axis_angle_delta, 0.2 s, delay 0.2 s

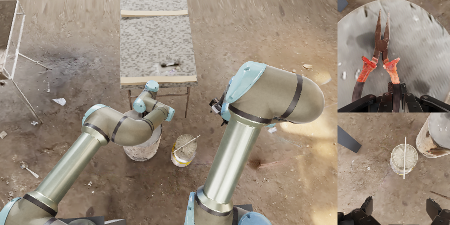R 518 -343 687, -13 11 -99, 85 52 -6, 87. L 661 60 387, -24 22 -95, 84 54 -8, 14. Camera 83 -8 1866, 38 -6 -92, -7 -100 4

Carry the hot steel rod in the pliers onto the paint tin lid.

right position: 0.0 0.0 0.0; gripper: 8.7
left position: -0.1 0.2 -1.2; rotation: 0.81 0.56 0.16 0.1; gripper: 0.0
